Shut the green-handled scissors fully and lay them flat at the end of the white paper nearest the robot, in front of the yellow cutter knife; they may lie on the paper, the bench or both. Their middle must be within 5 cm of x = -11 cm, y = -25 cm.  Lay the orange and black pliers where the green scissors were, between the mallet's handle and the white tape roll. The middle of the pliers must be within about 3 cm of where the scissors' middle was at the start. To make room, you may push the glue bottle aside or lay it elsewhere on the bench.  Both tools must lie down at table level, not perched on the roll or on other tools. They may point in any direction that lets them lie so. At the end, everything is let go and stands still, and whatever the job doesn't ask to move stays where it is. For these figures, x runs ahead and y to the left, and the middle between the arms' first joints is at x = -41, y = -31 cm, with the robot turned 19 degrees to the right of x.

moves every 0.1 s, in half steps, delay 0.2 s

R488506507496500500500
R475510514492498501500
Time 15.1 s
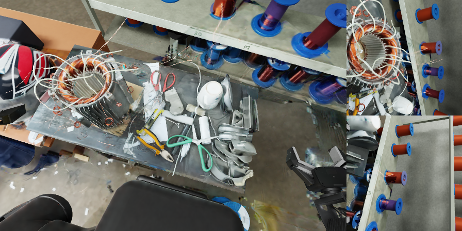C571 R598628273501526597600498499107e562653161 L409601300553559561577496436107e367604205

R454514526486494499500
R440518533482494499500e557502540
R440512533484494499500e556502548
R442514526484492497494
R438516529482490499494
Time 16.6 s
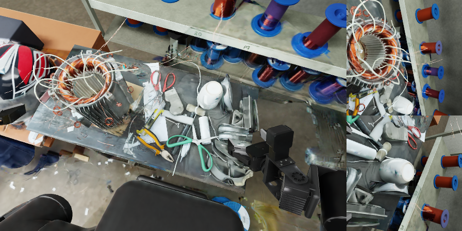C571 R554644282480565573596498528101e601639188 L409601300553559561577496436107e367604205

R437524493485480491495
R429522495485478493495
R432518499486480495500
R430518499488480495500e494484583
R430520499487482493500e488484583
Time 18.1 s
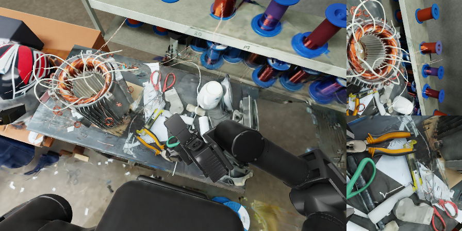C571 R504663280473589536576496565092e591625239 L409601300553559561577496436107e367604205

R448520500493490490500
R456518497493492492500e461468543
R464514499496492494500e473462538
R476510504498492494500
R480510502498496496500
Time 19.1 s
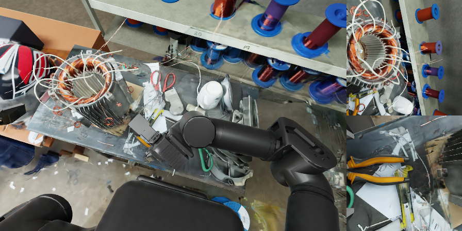C571 R487670280478594526567495574092e576615256 L409601300553559561577496436107e367604205

R488504499
R490504499
R494502498e496486506
Re498486506
hold
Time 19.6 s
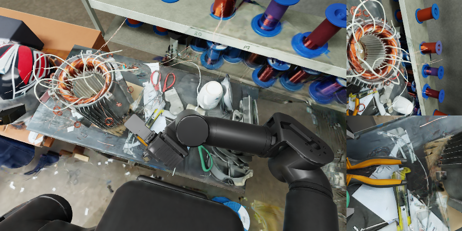C571 R485671279478595524566496575092e574612258 L409601300553559561577496436107e367604205

hold
hold
R494512502
R491524509
R483544513
R477556518498500502500
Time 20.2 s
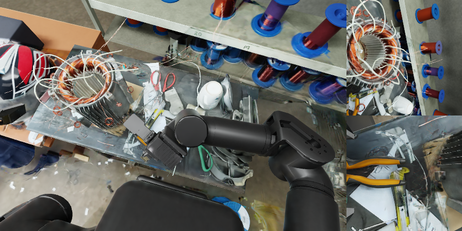C571 R484672281479594525566495575092e573612258 L409601300553559561577496436107e367604205

R479558514498500502495
R485552513498500502495
R489542509498500500495
R494534506
R494524502
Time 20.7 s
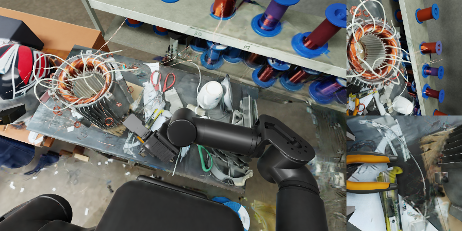C571 R479684285477594525566496575088e568617258 L409601300553559561577496436107e367604205

R498516500
R498508500498500500460
R500504500498500500460
R500502500500500500460
R502500500500500500460
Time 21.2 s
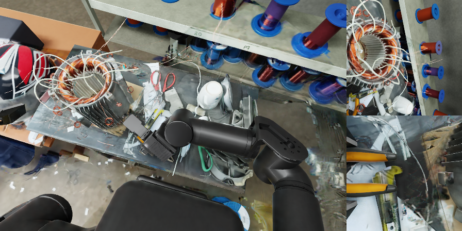C571 R478688285477594524565496575068e566618257 L409601300553559561577496436107e367604205

R502502500500500500460
R502502500500500500460
R502486500
R500470500
R498444502
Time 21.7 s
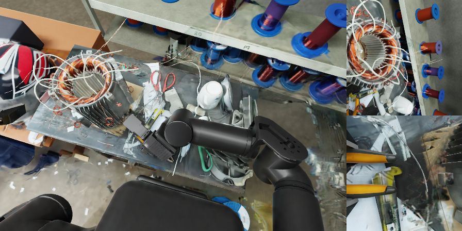C571 R479688285477594524565496576068e566617258 L409601300553559561577496436107e367604205

R496426506
R497434508
R499448508
R500470506
R498486506
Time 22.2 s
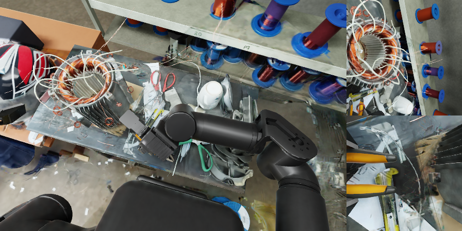C571 R479675285478595524565497576068e567613260 L409601300553559561577496436107e367604205

R498494502
R498496502
R500496502
R498496502
R498496502
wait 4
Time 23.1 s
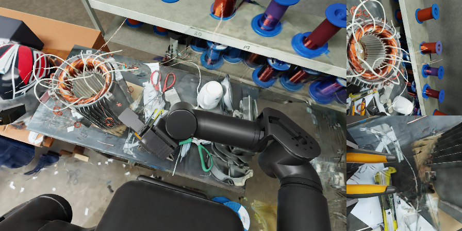C571 R479674285477594524565496576068e568611260 L409601300553559561577496436107e367604205

R510496497500494500490
R518494497500488500490
R536488499500478500490
R550484496500468500490
R558480498500466500490
R556478498500466500490
R556478498500466500490e549462488
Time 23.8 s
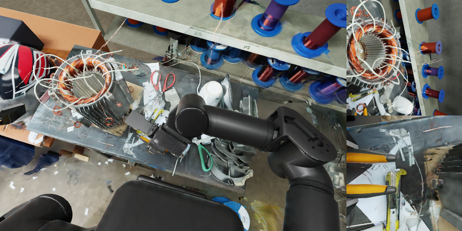C571 R486671284473595518549497587068e574608259 L409601300553559561577496436107e367604205

R556478496500466500490e557450486
R562480495502464498490
R562482493500464498490
R562482491500464500490
R566482493502464498490e562422465
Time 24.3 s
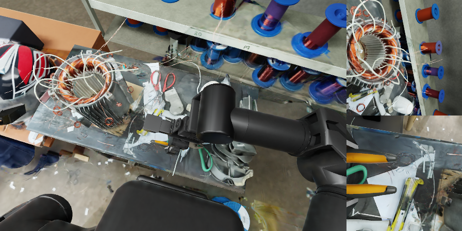C571 R502666282467594505515500599068e588597254 L409601300553559561577496436107e367604205

R568484493500464496490e553430462
R568486495500464496490
R564490499500466498490
R562492501500466498490
R561496507502466496490
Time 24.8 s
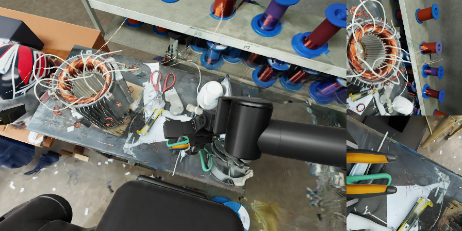C571 R516661280467594493480500598068e601583245 L409601300553559561577496436107e367604205

R561498511504466496490
R557500512502466498490
R557500512500466498490
R557500512502466496490
R557500512502466498490e513514485
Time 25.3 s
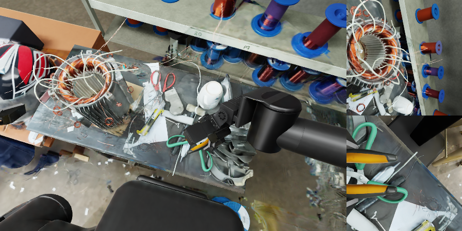C571 R529660281472595484448499586068e607579239 L409601300553559561577496436107e367604205

R557498512502466498490e511518487
R555500512502468498490
R553500512502466498490
R553500512500466498490
R553500512500466498490
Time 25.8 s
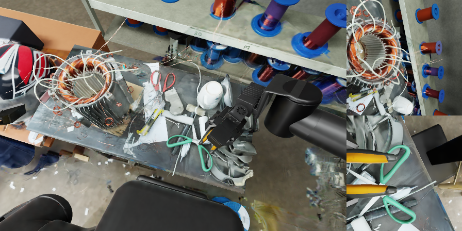C571 R543658284481596479423498564068e608581237 L409601300553559561577496436107e367604205

R553502510502466498490
R553500510502468498490
R545500511500470498490
R531500510500480498490e493516509
R525502506500484498490e496514506
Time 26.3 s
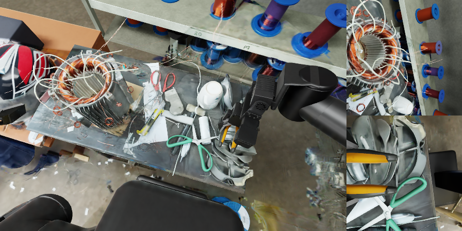C571 R556658286489596475407499536068e607582238 L409601300553559561577496436107e367604205

R522502504500484500490
R522502504502486498490
R518502505502488498490
R514500503500490500490
R510502501
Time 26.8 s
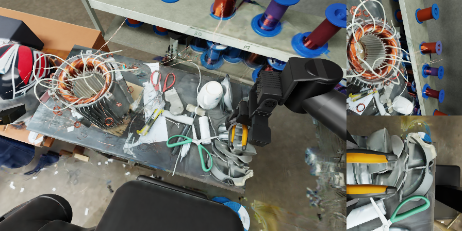C571 R561657287494597475403500523068e606584240 L409601300553559561577496436107e367604205

R510502501500496498490
R512502501500492498490
R514500503500492500490
R510502503500494500490
R506502502
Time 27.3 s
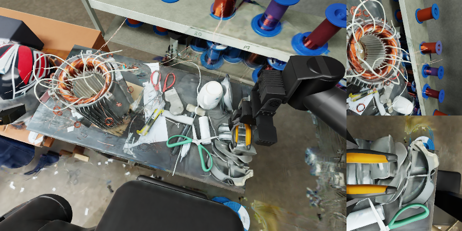C571 R564657288495597475401499517068e605584241 L409601300553559561577496436107e367604205

hold
hold
hold
L504500502e498498504
L517500509500506500500e495494514
L538498519500512502500e488486533
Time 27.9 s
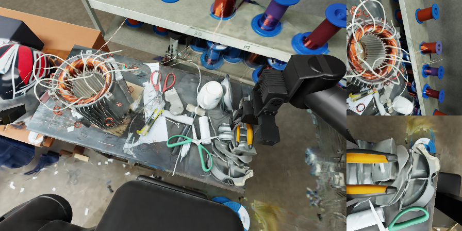C571 R564657288496597475401500516068e605584242 L409601300553559561577497437107e367604206

L558498530500518504500e484478549
L577498534500524504500e483470565
L595504535498528504500e484466577
L613508532496532504500e489458591
L628514526494534504500e494452603
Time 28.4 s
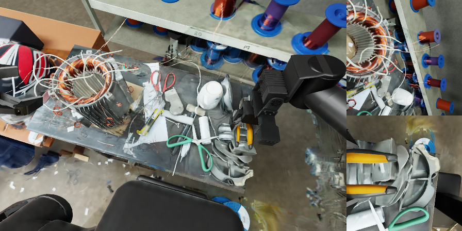C571 R565657288496597474401500516068e605585242 L423600307559560554568499427107e365599217

L638520520494534506500e504448612
L645528507491534509500e515444619
L650538495489534509500e529440624
L651546485489532511500e544438625
L644558471487530513500e557438622
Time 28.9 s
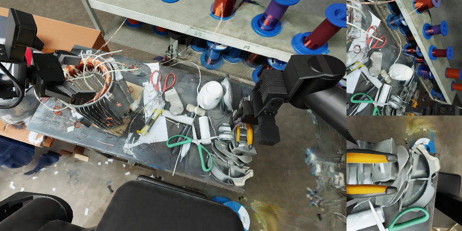C571 R565657288496597474401500516068e605585242 L460605311569566530542496409107e367585246

L637568460485528517500e571438619
L624584448482524521500e585440614
L612592441484520523500e598444605
L594598439486516527500e605450592
L573604436488512531500e612456580
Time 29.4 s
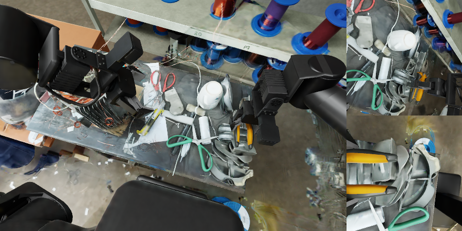C571 R565657288496597474401500516068e605585242 L491620303564576508524490404107e382572272

L556604440492510533500e615462567
L538604443494508533500e614468554
L522600448498506532500e613472542
L509594457500504532500e607478532
L499584464502502530500e600484523
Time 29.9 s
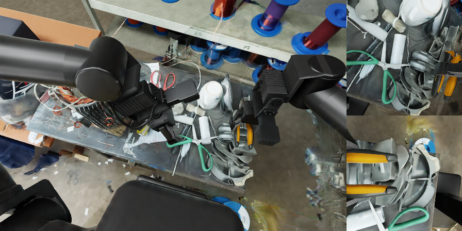C571 R565657288496597474401500516068e605585242 L506644289543590498520489403107e409562289

L492574473506502528500e589490515
L486562479506502524500e577494510
L487548485505502520500e561496505
L489536493505500516500e546498503
L494522494503500508500e528498502
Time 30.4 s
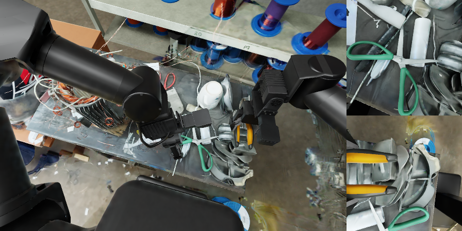C571 R565657288496597474401500516068e605585242 L505664282519598502520498402107e431558294

L496510498e510500499
hold
hold
hold
hold
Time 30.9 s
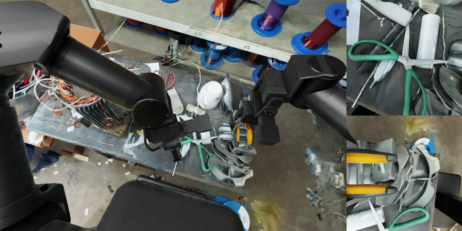C571 R565657288496597474401500516068e605585242 L505666281516599503521500402107e436558294

L502504500500500502493
L504508500500502504493
L506514502498502506478
L506520502499500508481
L508524501499500508471
L508524501497500508480e525526508
L508524501497500508471e523530508
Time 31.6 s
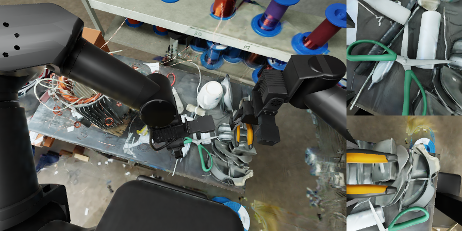C571 R565657288496597474401500516068e605585242 L506669281512599503520501402082e441559295

L512522499496500506480
L512522499496502506472
L510522501497500508481
L508524499498500506482e515538509
L504528498498500504491e503546512
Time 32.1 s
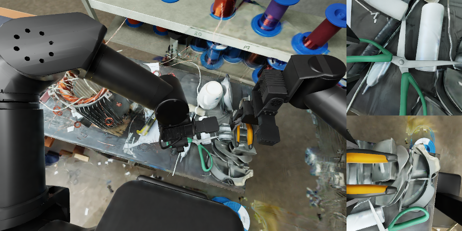C571 R565657288496597474401500516068e605585242 L508675283504600501519500402035e448565296

L504532494498500500495
L502532498
L502518498
L500514500e492532507
L502512502e488536507
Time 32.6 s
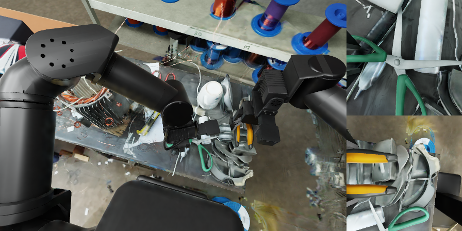C571 R565657288496597474401500516068e605585242 L508681282502600500519500402027e450572297

L502510496496498498474
L502504498498498500474
L502500500500498500485
L502500500500500500490
L502500500500500500490
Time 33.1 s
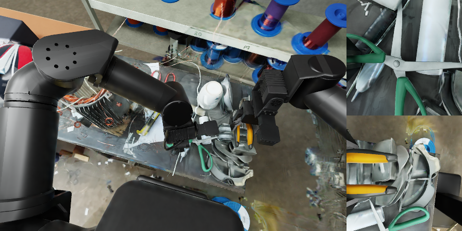C571 R565657288496597474401500516068e605585242 L508683282502600501519500402012e449576298

L502500500500500500490
L502498496496500498490
L504496494492500499490
L505494488492500499490
L507494483492500497490
L506492475e492516503
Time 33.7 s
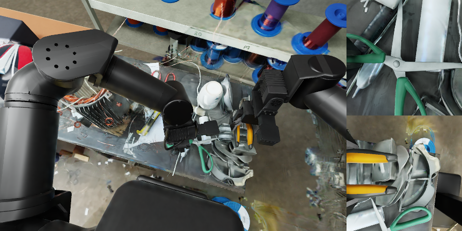C571 R565657288496597474401500516068e605585242 L509682281503600497519496402012e448577298

L504490476e494518502
L504492478
L501484486
L497474492
L498468498
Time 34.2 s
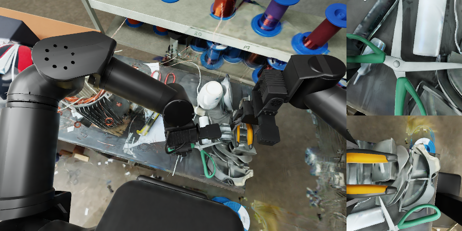C571 R565657288496597474401500516068e605585242 L510680275503600493519493402012e447578299

L498468500e488492501
L498470500e488498501
L500472498
L496472496
L496474500
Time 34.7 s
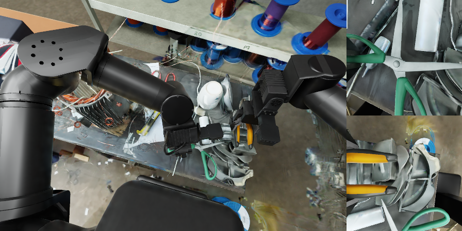C571 R565657288496597474401500516068e605585242 L510673274504600493519493402012e445575299

L498484502
L500494502
L500496502
L500496504
L500498504
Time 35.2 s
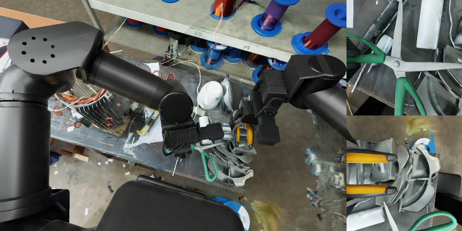C571 R565657288496597474401500516068e605585242 L509670274504600493519493402012e442573298

hold
L487502509504502502490e494494498
L448516528510506505490e474486500
L399530544515512509490e446480498
L363534546517514511490e421474494
L346530538515516511490e409472487
L351526519511518509490e406474481
L372518500504516506490e414480478
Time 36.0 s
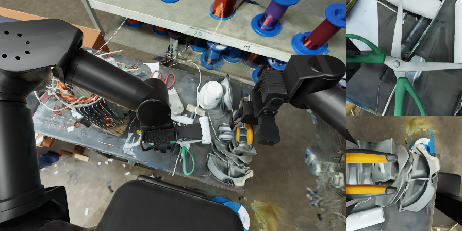C571 R565657288496597474401500516068e605585242 L485677283498600507506507400012e431569297

L403512485500512504490e430486479
L441506486500506502490e455492485
L475502492e481496493
L494500498
hold
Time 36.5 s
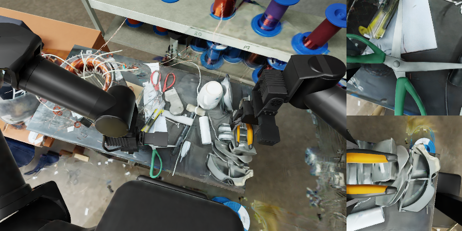C571 R565657288496597474401500516068e605585242 L464680283495599510496510401012e416566294

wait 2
L498506500
L498510500
L498520498
L498526498
L498522496
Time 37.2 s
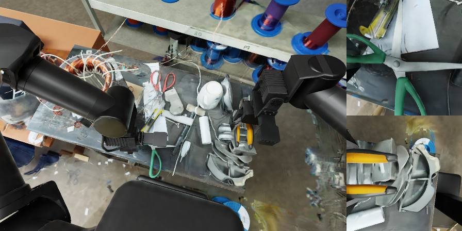C571 R565657288496597474401500516068e605585242 L464681283496599510497510401012e416567294

L500520496498500502490
L500522498
L498516498
L498510496
L500508498
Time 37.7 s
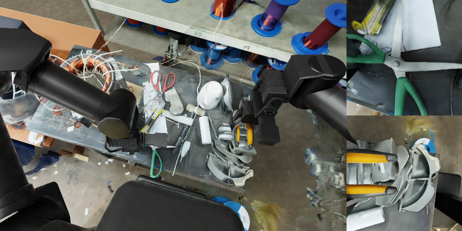C571 R565657288496597474401500516068e605585242 L464686283495599509497509400012e418570295

L500506500498502500515
L498504500498502500515
L498502498500500500512
hold
hold
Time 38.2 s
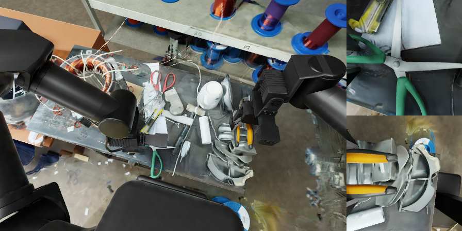C571 R565657288496597474401500516068e605585242 L464686283496600509496509400025e418570295

hold
hold
L500492498
L500482500
L500474504500500500510
L504470504502500500510
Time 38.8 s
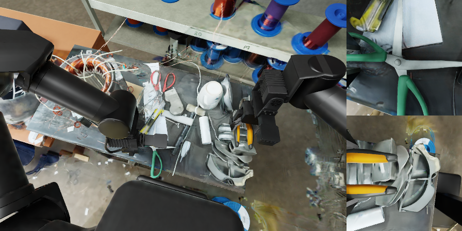C571 R565657288496597474401500516068e605585242 L464686282495600508496508400025e418570295

L504474504502500500523
L504480506502502500518
L502484506502500500528
L502484504500500498519
L502486504500500498521
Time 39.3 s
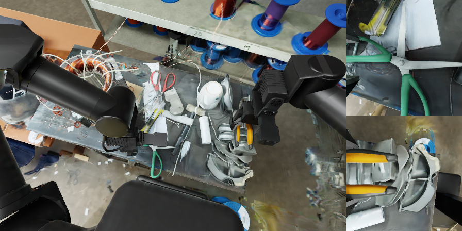C571 R565657288496597474401500516068e605585242 L464681282494600508496508400052e417566294

L504488506502500500512
L504492504502502500507
L504496504
L502498504
L502498504
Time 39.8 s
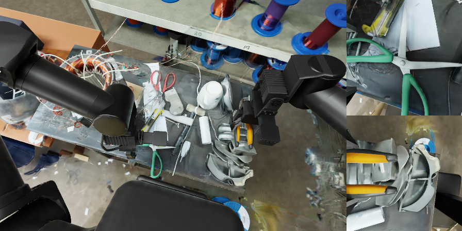C571 R565657288496597474401500516068e605585242 L464679282495600508497508400076e416565293

L502498502
hold
L508500497500496498500e502500500
L521502484496484494500e504502502
L538504473491470491500e510504503
L550506472491458489500e515506507
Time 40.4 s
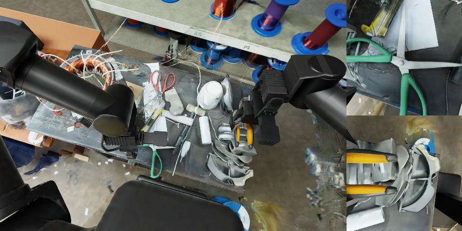C571 R565657288496597474401500516068e605585242 L466678281497600506501507400076e416565293

L553508480491448491500e517506507
L548510492494440494500e519508507
L537512505496440498500e519508507
L523512512498446504500e517508507
L511510515500456506500e514508505
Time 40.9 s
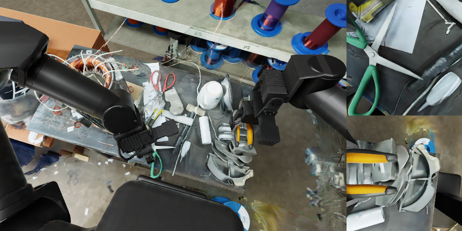C571 R565657288496597474401500516068e605585242 L479679277504600500548498412076e420566295

L505510510500472504500e508506503
L498506504500490504500e504504502
L496504500
hold
hold
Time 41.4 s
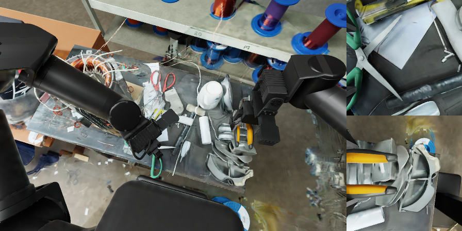C571 R565657288496597474401500516068e605585242 L481680279500600501565500424076e422567295

hold
L506508506
L511514509
L513514509
L511512507
L508512505500498498500
L506514504
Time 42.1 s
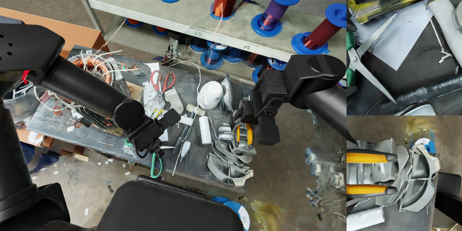C571 R565657288496597474401500516068e605585242 L482683281500600501566501425076e424568296

L504514502
L504514502
L504512502
L502512502
L502510502
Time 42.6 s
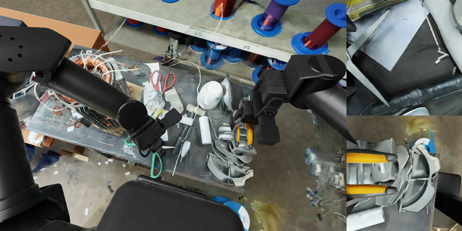C571 R565657288496597474401500516068e605585242 L484686281500600501566500425076e426570297

L502510502
L502510502
L500512502
L500512500
L498512498
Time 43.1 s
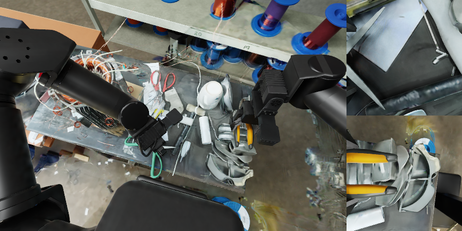C571 R565657288496597474401500516068e605585242 L484688282501600501566500425076e427572298

L498512498
L498512500
L500510500
L500510500
L498506500
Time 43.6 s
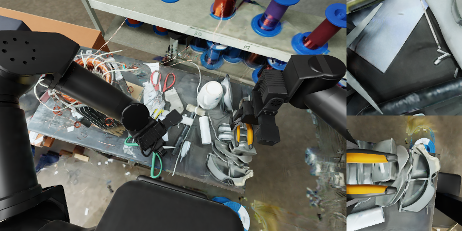C571 R565657288496597474401500516068e605585242 L484690282500600501566500425076e428573298

L498504500
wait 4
L498496500
L498490500500500502495
L498488500500500502485
L500488500500500500487
L502490500500500500480
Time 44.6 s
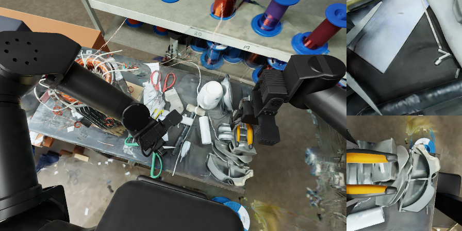C571 R565657288496597474401500516068e605585242 L484690282500600500567500425070e428574298

L504490500500500500486
L506490502500500498480
L506492502500500498486
L506494502498500500480
L504494500498500500486
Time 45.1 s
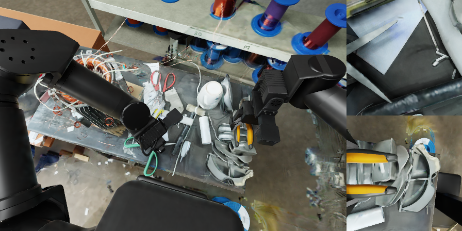C571 R565657288496597474401500516068e605585242 L484689283500600501567501425046e428572298

L504496500500502498490
L504498498500502498495
L504498496
L504498496
L504498496
